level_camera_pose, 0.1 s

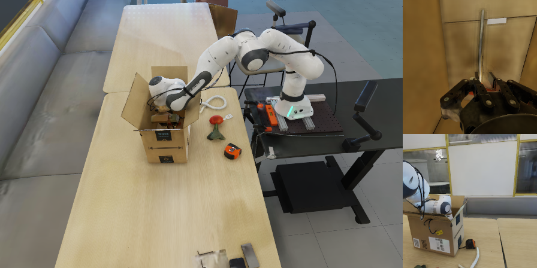R -177 1069 1008, 14 99 0, -99 14 5, 30. Camera 1104, 0 74 67, 100 0 0
R456767502514599500401514505030

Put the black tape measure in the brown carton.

R455750503512599498401513503030
